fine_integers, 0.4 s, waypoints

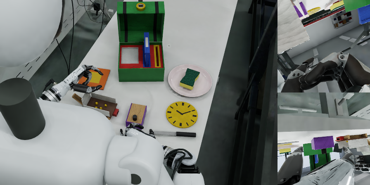R 295 -135 37, 86 30 -42, -26 96 13, 95, tips 10 75 188, 11 192 199, -6 116 148, -24 121 145, -43 126 152. L 414 21 146, 9 -99 5, 92 10 38, 38, tips 36 99 188, 39 168 197, 43 120 148, 60 122 142, 74 130 132. Camera -249 -266 938, 62 13 -77, 21 -98 0
29545,-13549,3665,-1857,20115,3068,9499,994,7520,18755,1123,19164,19910,-641,11616,14820,-2386,12086,14505,-4253,12565,15151,41449,2112,14593,12739,9403,-8671,3758,3630,9948,18818,3913,16754,19743,4301,12005,14838,6017,12160,14209,7440,13008,13168

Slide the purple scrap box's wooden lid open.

29561,-13530,3687,-1860,20124,3077,9436,994,7521,18756,1124,19165,19910,-641,11616,14820,-2386,12086,14505,-4252,12565,15151,38443,-3771,12397,17550,9379,-8082,3586,3629,9946,18818,3913,16755,19743,4301,12005,14838,6017,12160,14209,7440,13008,13168
